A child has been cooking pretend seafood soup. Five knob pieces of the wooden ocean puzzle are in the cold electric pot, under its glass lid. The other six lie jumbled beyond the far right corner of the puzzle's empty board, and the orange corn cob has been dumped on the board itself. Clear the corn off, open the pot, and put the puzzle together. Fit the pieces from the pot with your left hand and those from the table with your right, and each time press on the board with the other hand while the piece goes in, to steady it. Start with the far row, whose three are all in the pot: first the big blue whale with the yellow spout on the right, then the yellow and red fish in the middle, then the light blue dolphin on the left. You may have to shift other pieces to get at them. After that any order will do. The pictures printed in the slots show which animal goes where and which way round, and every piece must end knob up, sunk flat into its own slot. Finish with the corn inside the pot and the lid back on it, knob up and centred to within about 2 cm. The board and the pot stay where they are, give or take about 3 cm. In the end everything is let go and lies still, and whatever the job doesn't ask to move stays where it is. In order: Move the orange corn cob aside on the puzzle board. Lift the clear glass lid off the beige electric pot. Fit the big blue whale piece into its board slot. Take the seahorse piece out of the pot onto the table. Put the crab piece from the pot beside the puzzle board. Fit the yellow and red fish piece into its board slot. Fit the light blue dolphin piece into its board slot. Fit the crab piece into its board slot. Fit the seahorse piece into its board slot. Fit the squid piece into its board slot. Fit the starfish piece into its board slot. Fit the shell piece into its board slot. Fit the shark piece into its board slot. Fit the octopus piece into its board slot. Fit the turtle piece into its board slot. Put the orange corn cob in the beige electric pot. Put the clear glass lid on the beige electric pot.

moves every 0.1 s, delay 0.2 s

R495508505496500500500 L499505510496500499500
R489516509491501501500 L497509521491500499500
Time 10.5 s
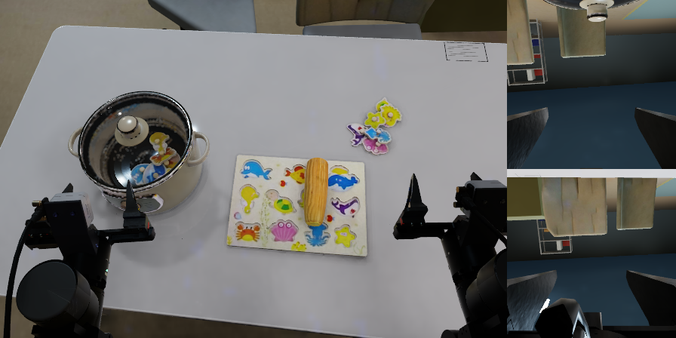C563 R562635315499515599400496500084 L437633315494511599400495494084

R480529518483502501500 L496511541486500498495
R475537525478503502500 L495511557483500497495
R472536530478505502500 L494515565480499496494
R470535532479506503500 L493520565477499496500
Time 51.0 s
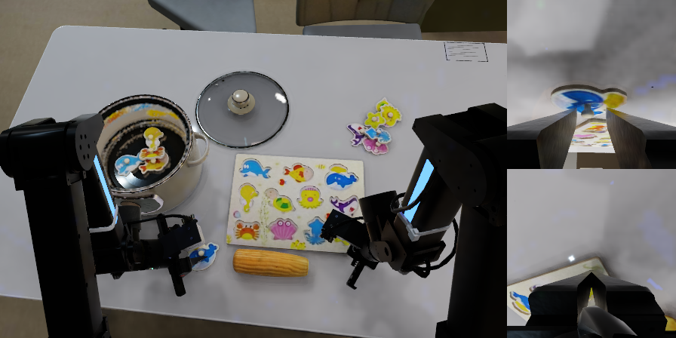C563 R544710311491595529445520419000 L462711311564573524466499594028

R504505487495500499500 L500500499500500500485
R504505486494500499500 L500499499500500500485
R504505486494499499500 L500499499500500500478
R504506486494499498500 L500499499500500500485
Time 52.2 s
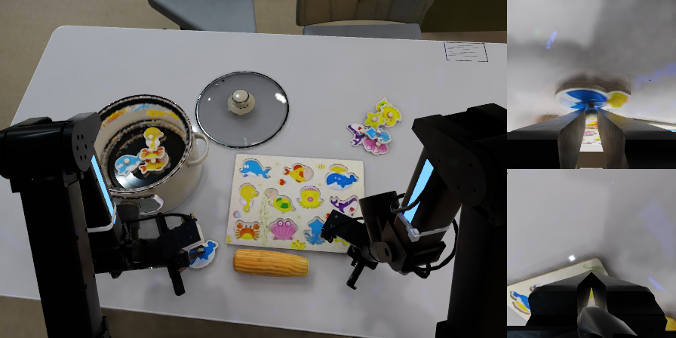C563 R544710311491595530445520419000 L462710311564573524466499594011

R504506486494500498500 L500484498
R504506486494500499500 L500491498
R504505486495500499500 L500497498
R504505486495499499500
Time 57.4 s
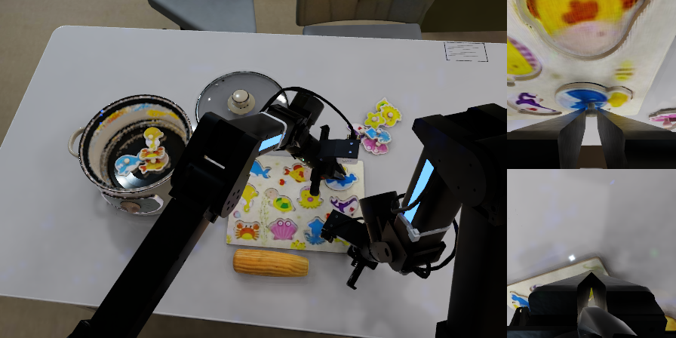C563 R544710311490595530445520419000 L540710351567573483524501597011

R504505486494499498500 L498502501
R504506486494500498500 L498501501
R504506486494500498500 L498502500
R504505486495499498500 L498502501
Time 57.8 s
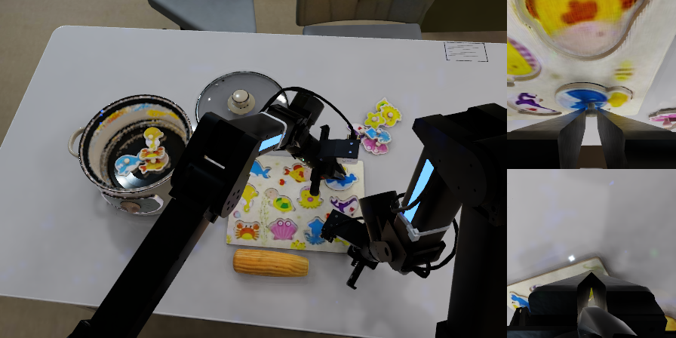C563 R544710311491595530445520419000 L540710351567572483524501597011

R504505486495500499500 L498501501
R504505486494500499500 L498501501
R504505486494499498500
R504506486494499498500
R504506486495499498500
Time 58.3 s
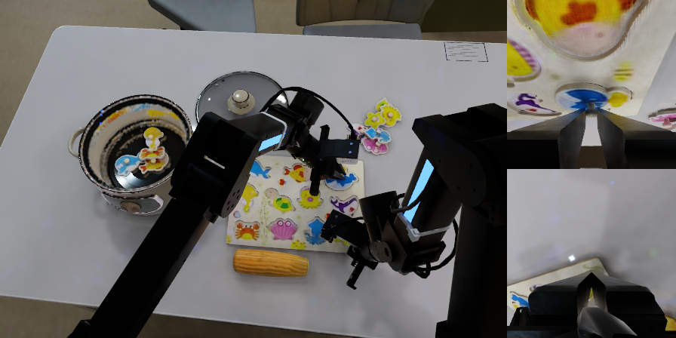C563 R544710311491595529445520419000 L540710351567573483524500597011

R504505486495500498500
R504505487495500499500 L496505501500499502490
R504505486494499499500 L494508501501498504490
R504505486494499499500 L495507502501499503490
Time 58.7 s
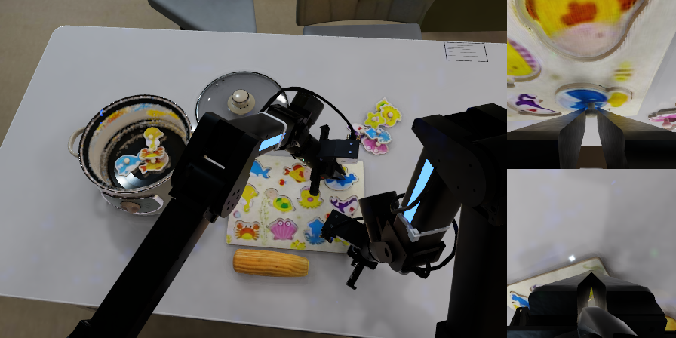C563 R544710311491595530445520419000 L540710351566573483524500597011

R504506486494500498500 L495507504501499503490
R504506486494500498500 L496507504501499503490
R504505486494500498500 L497507505501498502490
R504505486494499498500 L497507506501498502490
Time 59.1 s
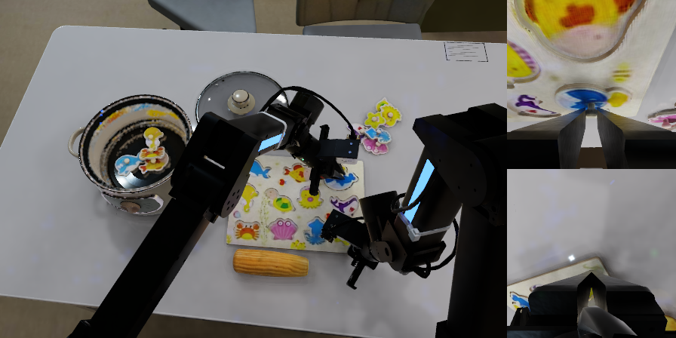C563 R544710311490595530445520419000 L540710351566573483524500597011

R504505486495499498500 L497507506501498502490
R504506486495500498500 L495509503501498503490
R504506486495500498500 L494510500500498503490
R504505486494499498500 L494511498499498503490
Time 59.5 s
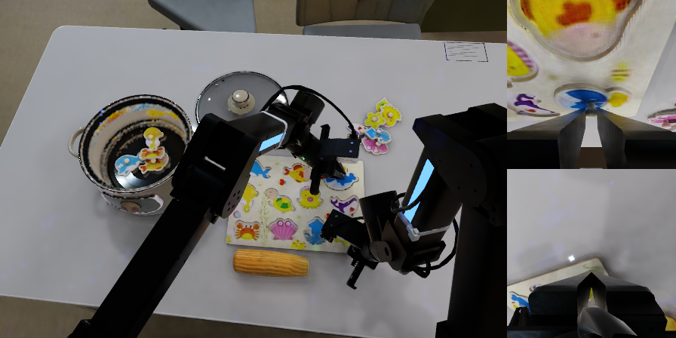C563 R544710311491595530445520419000 L540710352566573483524501597011

R504505487494500499500 L493512496498499504490
R504506486494500499500 L493512495498499504490
R504505486494499499500 L493512495498498504490
R504505486495499498500 L494511496499498504490
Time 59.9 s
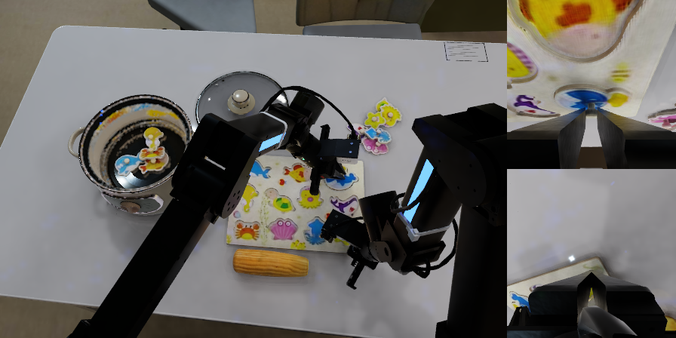C563 R544710311491595530445520419000 L540710352566573483524500597011

R504506486495500498500 L494511496499498505490
R504505486495500498500 L494511496498499505490
R504505486494500498500 L494510496498499505490
R504506486494500499500 L494510496498499504490
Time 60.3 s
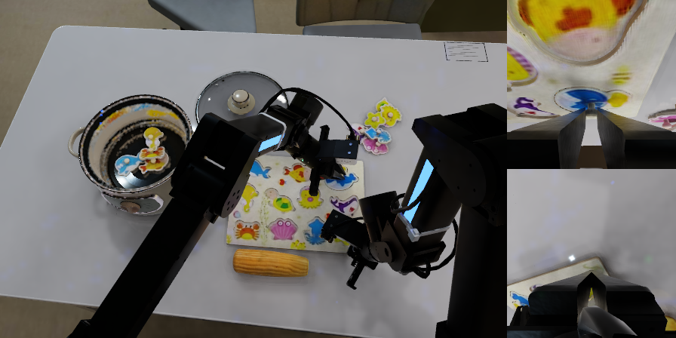C563 R544710311491595530445520419000 L540710351567572483524500597011

R504506486494500499500 L494510496499499504490
R504505486494500499500 L494509497499499504490
R504505486494499498500 L495508498499499504490
R504506486494499498500 L495508498499499504490
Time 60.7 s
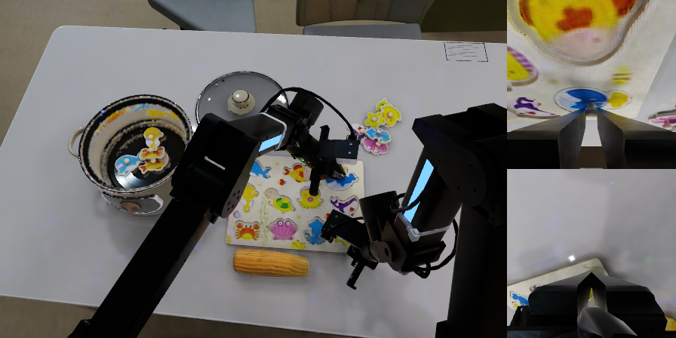C563 R544710311491595530445520419000 L540710351567573483524500597011

R504506486494500498500 L494509497499499504490
R504505486495500499500 L494509497499499504490
R504505486495499499500 L497505498500500502514
R504505486494499498500 L500500500500500500507
R504505486494500498500 L500499500500500500510
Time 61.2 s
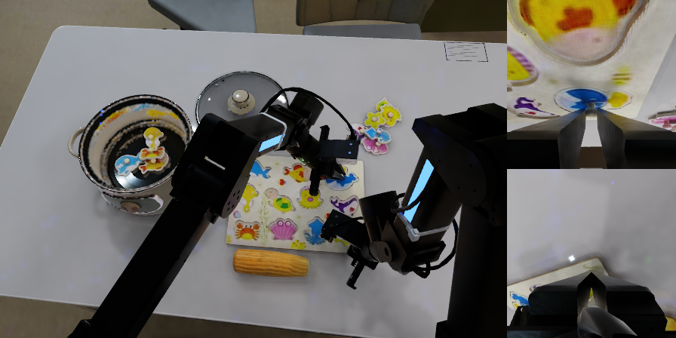C563 R544710311490595530445520419000 L540711351566573483524500597013

R504506486494500498500 L500499499499500500505
R504506486495499498500 L500494499499500500507
R504505486495500498500 L500488499499500500505
R504505487495500499500 L501482499500500499505
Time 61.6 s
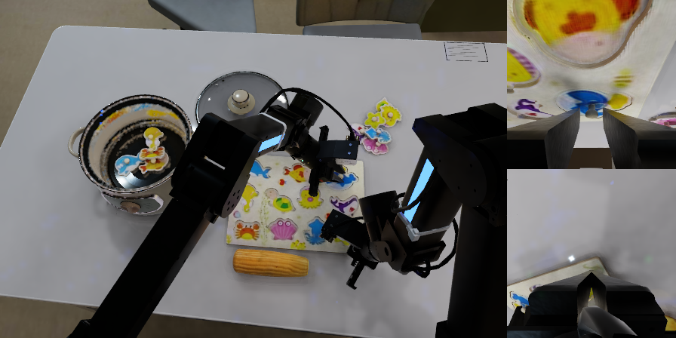C563 R544710311491595529445520419000 L539711351566573483524501597024

R504506486494500499500 L503476500
R504505486494499499500 L503471502500501495500
R504505486494499498500 L500469503500502494500
R504506486494500498500 L480466505500502494500
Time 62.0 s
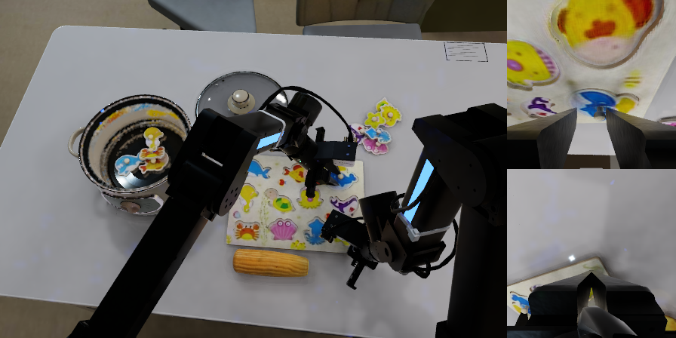C563 R544710311490595530445520419000 L536708350562577483522503597028

R504506486494500498500 L462463505501502493500
R504505486495499498500 L448462507501502492500
R504505486495499498500 L443463507502502492500
R504505486495500498500 L443464505501501493500
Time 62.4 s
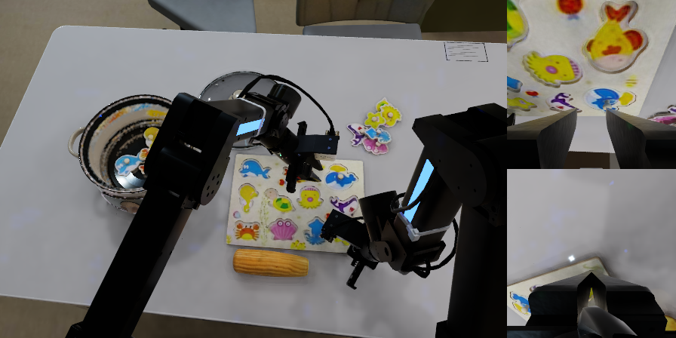C563 R544710311491595529445520419000 L520701350561578483521505598028

R504505486494500498500 L444463505500498495500
R504505486494500499500 L445459506498489500500
R504506486494500499500 L445457506495481505500
R504506486494499499500 L445457509494474508500
